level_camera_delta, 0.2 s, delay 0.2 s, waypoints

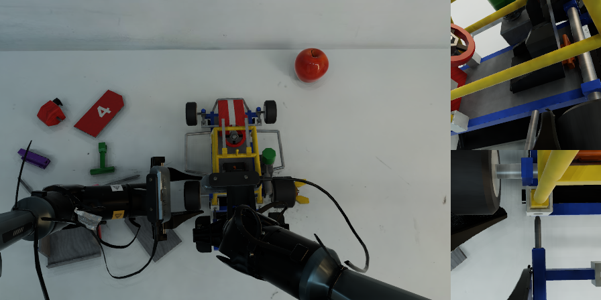R 23 606 219, -1 93 38, 100 -1 5, 87. L -55 618 289, 86 43 28, 3 49 -87, 54. Camera 684, 0 85 53, 100 0 0

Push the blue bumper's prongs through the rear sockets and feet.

R501498498501501501459 L500500500501501500460
